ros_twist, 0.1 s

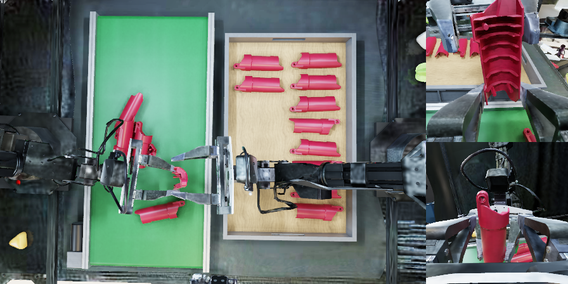R -37 84 221, -1 98 19, 98 5 -17, 58. L -53 94 161, -13 -98 -18, -98 10 15, 32. Camera 10 -1 885, 3 3 -100, 2 -100 -3

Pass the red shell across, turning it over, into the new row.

right_twist: {linear: {x: 0.002, y: -0.002, z: 0.008}, angular: {x: 0.00, y: 0.00, z: 0.00}}
right_gripper: {position: 0.059}
left_twist: {linear: {x: 0.000, y: 0.000, z: 0.000}, angular: {x: 0.00, y: 0.00, z: 0.00}}
left_gripper: {position: 0.000}
